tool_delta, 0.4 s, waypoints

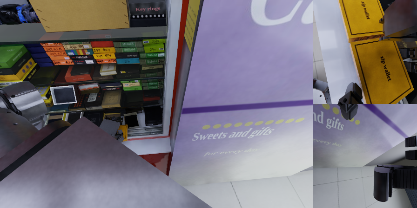R 608 413 42, 25 68 69, -92 -4 38, 124, tips -60 -28 152, -103 -169 146, -79 -190 142, -6 -90 63. L -248 819 467, 3 100 -8, -32 9 94, 98, tips -58 61 142, -88 181 129, -55 188 129, -11 105 33. Base. Head 34 49. Camera 879, 0 75 66, 100 0 0

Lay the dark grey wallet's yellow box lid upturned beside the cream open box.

R500500500500500500501t500500500i500500500m500500500r500500500 L500498471500500500490t500500500i500500500m500500500r500500500 B500500500 E499500
